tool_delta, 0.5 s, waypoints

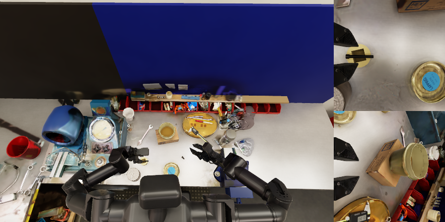R 181 1230 323, -58 65 50, 66 1 75, 28. L -196 1295 260, 26 97 0, 2 0 -100, 30. Camera 1402, 0 89 45, 100 1 0

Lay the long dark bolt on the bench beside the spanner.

R500500500500500500501 L491503564500500500499
